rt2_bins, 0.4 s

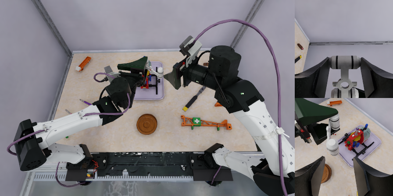R 263 -92 385, 62 74 -25, 77 -64 0, 54. L 324 8 358, 98 -18 3, -3 0 100, 56. Camera -114 -18 855, 49 2 -87, 0 -100 -2

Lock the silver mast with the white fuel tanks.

0 128 128 128 128 128 128 99 128 129 128 128 128 128 212
